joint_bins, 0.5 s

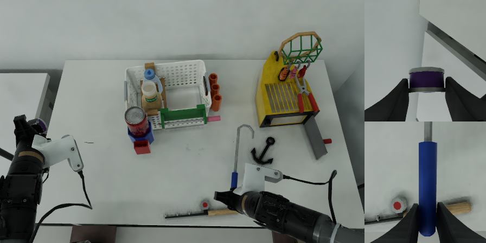R joints 60 72 -35 -15 40 80, 151 -102 95, 29 17 -94, -14 -97 -22, 16. L joints 9 51 -40 22 30 68, 273 383 257, 78 34 -53, -54 -9 -84, 36. Camera 3 14 854, 44 3 -90, 2 -100 -3

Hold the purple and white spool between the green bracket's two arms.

82 109 145 167 123 1 1 128 128 128 128 128 128 71
